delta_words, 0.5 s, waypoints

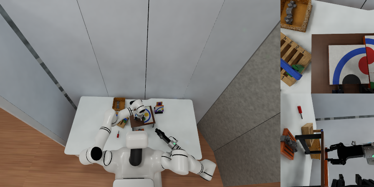R 130 1205 434, -69 3 72, 2 -100 6, 30. L -18 1249 557, -4 99 17, 98 0 18, 39. Camera 1384, 0 83 55, 100 1 0

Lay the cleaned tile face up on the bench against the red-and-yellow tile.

R right 2 up 3 away 1 tipaway 2 tipright 2 open 1 L right 1 up 1 away 22 tipaway 0 open 1
